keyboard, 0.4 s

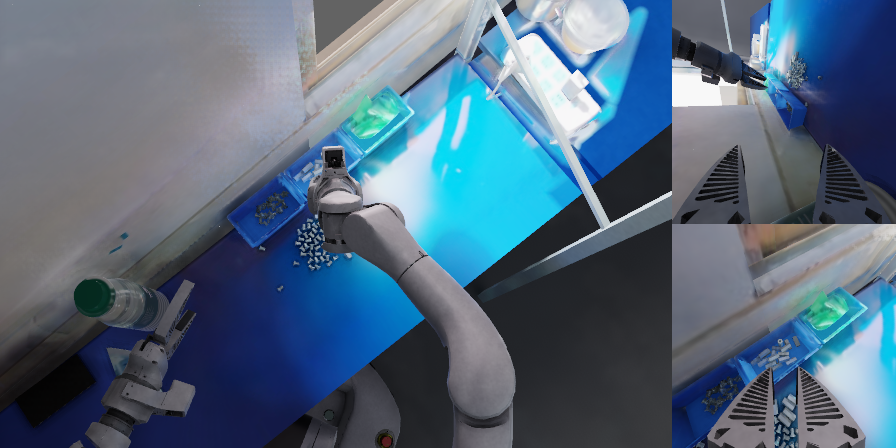R -11 1289 381, -6 88 46, 100 2 8, 34. L -282 1243 125, 35 37 86, -16 93 -33, 119. Camera 1393, 0 98 22, 100 0 0

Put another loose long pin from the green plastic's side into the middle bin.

R> d14 f33 s50 k4 e21 j2 z2
